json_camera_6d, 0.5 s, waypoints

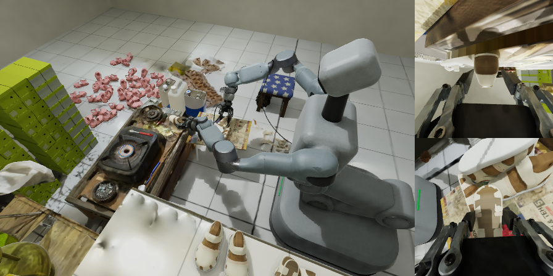R 116 -101 1489, -14 96 25, -78 -26 57, 56. L -192 -105 1450, -62 -15 77, -70 54 -46, 62. Camera 1093, 0 -64 -77
{"right": {"position": [0.116, -0.101, 1.489], "rotation": [-0.609, 0.114, -0.785, -0.780, -0.264, 0.568], "gripper": 0.056}, "left": {"position": [-0.192, -0.105, 1.450], "rotation": [0.349, 0.825, 0.445, -0.702, 0.545, -0.459], "gripper": 0.062}}

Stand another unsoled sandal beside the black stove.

{"right": {"position": [0.116, -0.118, 1.468], "rotation": [-0.609, 0.114, -0.785, -0.780, -0.264, 0.568], "gripper": 0.016}, "left": {"position": [-0.177, -0.102, 1.432], "rotation": [0.349, 0.826, 0.443, -0.704, 0.543, -0.457], "gripper": 0.063}}
